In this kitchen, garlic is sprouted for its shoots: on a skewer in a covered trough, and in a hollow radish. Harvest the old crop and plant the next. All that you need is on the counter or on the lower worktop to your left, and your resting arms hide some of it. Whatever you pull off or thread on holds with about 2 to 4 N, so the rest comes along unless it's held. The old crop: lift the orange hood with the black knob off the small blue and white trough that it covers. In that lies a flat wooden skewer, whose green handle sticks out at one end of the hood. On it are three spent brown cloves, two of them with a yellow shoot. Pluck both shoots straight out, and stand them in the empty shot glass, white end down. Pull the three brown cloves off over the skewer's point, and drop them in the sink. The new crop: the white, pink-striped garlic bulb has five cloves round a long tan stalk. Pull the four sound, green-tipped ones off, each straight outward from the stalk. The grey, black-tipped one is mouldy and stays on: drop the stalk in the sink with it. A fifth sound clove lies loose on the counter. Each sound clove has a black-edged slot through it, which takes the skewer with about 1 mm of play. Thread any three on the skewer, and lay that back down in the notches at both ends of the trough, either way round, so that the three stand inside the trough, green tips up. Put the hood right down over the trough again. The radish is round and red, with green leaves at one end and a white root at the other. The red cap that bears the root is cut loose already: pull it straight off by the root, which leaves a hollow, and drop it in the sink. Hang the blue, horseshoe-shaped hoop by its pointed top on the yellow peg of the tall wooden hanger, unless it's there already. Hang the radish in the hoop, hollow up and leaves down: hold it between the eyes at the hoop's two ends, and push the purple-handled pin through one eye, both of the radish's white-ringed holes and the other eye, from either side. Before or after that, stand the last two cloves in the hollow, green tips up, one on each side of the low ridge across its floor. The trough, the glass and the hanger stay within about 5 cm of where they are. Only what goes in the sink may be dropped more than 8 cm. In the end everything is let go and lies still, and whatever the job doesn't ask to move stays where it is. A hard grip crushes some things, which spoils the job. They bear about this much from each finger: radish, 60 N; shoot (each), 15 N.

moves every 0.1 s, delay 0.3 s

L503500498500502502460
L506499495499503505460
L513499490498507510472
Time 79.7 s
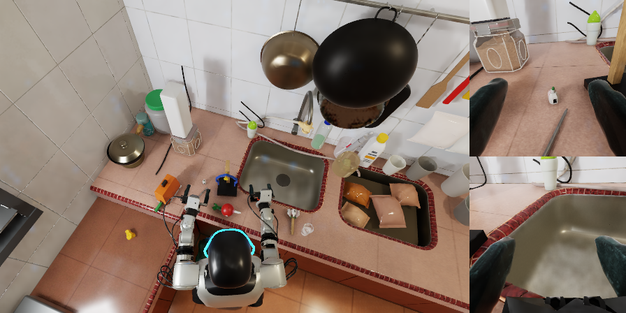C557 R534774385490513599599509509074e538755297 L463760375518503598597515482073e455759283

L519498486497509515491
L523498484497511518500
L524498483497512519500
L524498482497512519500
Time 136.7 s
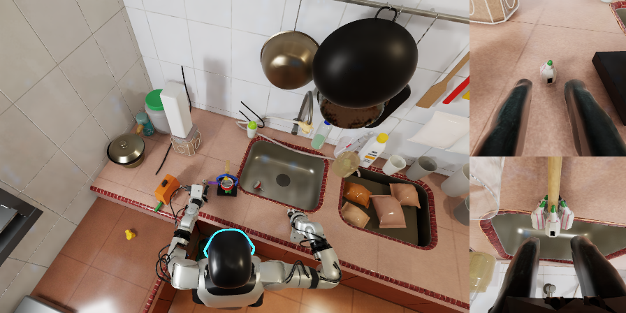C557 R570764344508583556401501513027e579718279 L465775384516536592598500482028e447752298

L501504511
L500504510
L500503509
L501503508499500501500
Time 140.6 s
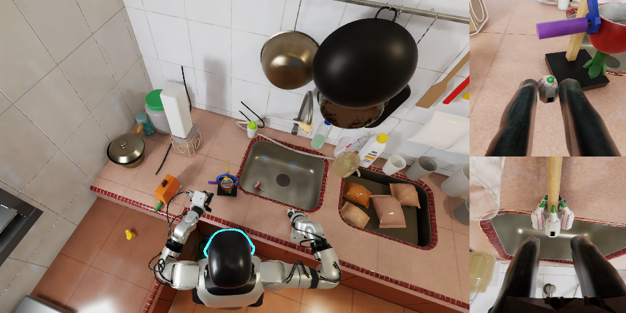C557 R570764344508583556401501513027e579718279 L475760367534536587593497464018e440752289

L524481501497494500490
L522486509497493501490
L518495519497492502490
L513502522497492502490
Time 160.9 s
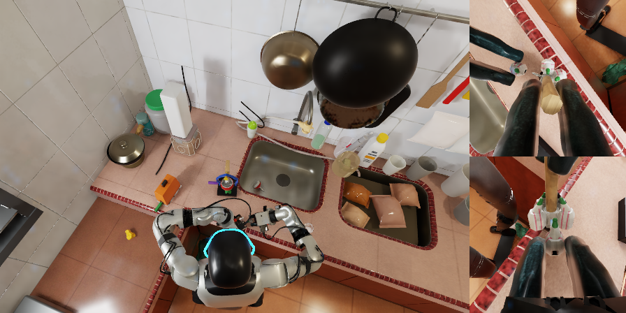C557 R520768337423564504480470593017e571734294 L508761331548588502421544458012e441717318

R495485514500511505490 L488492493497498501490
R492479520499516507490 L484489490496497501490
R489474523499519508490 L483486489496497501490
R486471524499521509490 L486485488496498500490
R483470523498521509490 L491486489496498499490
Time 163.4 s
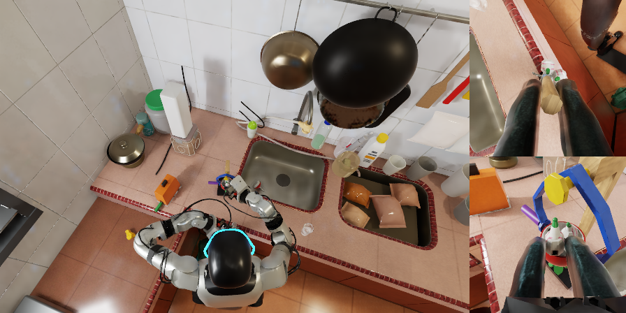C557 R495744370438545565572498570017e549740313 L497760324567574498434558452012e426719304

R496497502 L498503498
R497497501 L499502498
R497496501 L499502498
R497496501 L499502498
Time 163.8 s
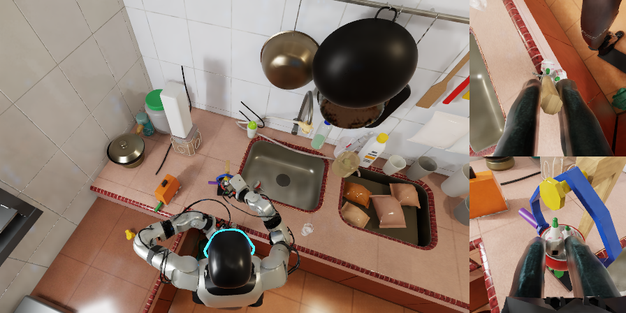C557 R494745371440545566574500568017e547740313 L497761325568573498435559453012e426720304

R497496501 L499502498
R497498500 L499502498
R498499499
hold
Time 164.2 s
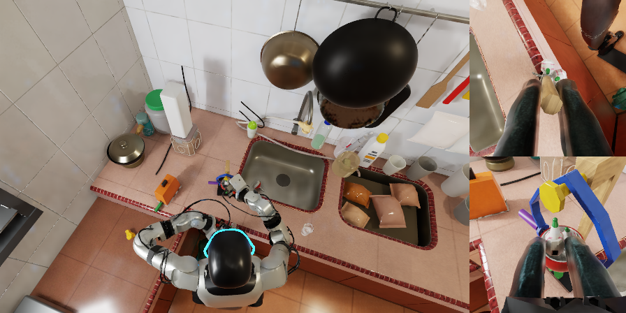C557 R494744371440545566574500568017e547740313 L497761324568573498435559453012e426720304

hold
hold
hold
hold
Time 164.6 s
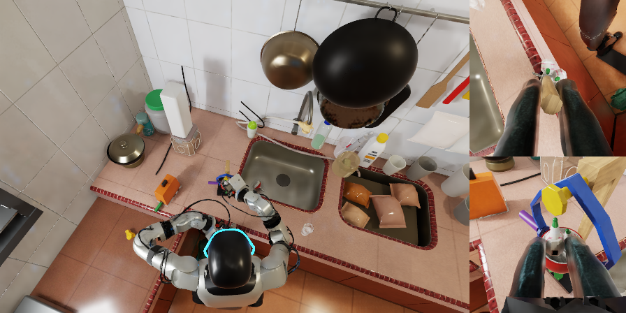C557 R494744371440545566573499568017e547740313 L496761324568574497435559452012e426720304

R500503501
R500506501500500499490
R500507501
R500508500
R501508500
R501508501
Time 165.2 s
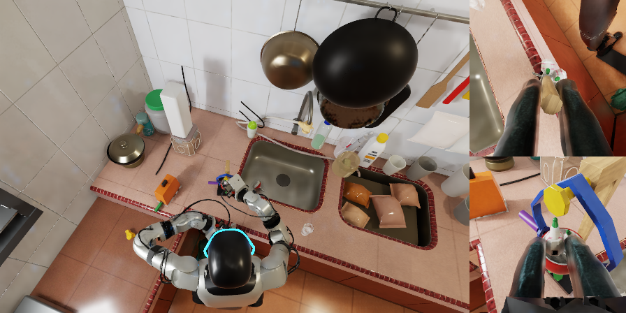C557 R494744372440545566573497568017e547740313 L496761324568573497435559452012e426720303

R500508501499501500490
R501506501
R501504500
R502503500
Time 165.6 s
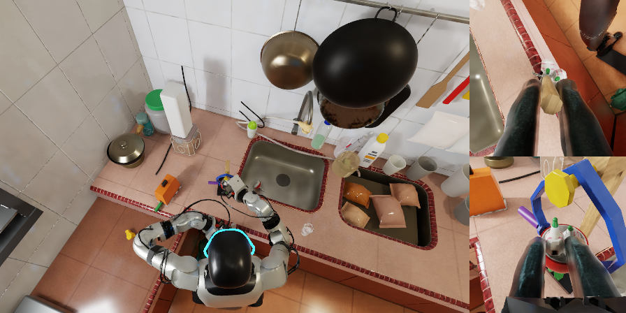C557 R493746372440545566573497568017e547741313 L496761324568573497435559452012e426720303

R501503500
R501503500
R501502500
hold
hold
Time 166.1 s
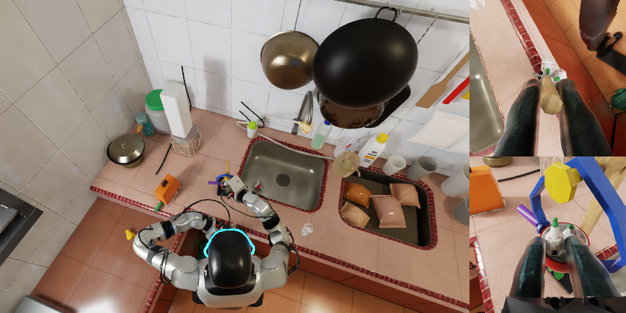C557 R493747372441545567574497568017e547741313 L496761324568573497435559452012e426720303

R500501500499500500514
R500501500499500500512
R500500500500500500507
hold
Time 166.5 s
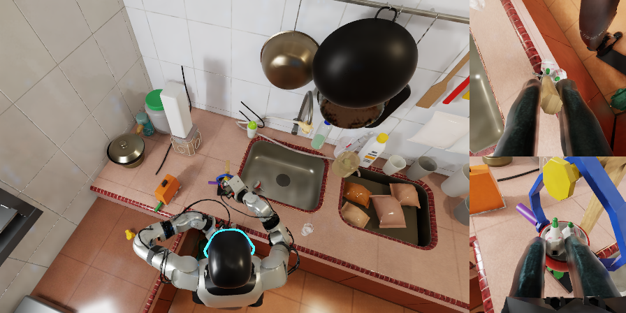C557 R494747372441546567574497567018e547741313 L496761324568573497435559452012e426720303

hold
hold
R505494493
R511488486
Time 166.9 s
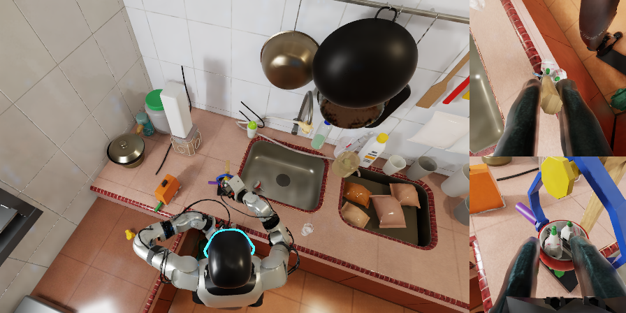C557 R494748372441546567574497567027e547741312 L496761324568573497435559452012e426720303

R514485483
R514486484
R510491488
R507495492
R504498497
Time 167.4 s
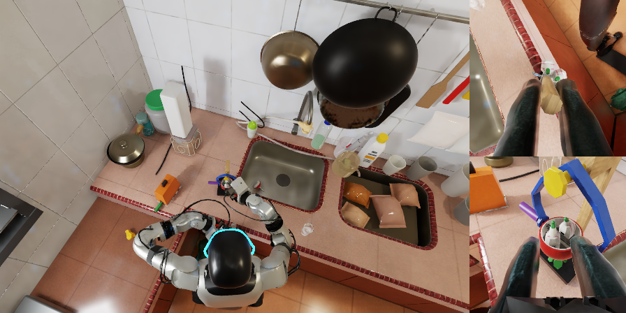C557 R497744368441545567574497567027e549741311 L496761324568573497435559452012e426720303

R503500499
R502502500
hold
hold
